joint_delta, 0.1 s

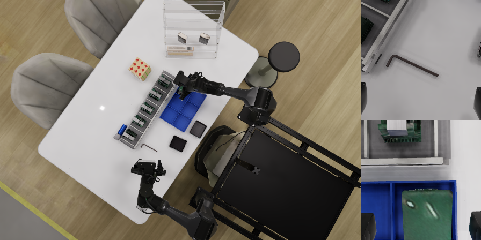R joints 15 109 -88 -7 48 21, 440 -180 121, 37 2 -93, 4 -100 0, 69. L joints 7 97 -78 -30 66 79, 365 248 179, 33 -41 -85, -88 -47 -12, 79. Camera 326 31 1187, 3 -4 -100, -83 -56 0

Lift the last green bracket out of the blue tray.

R499497521508520499501 L500500500500500500501
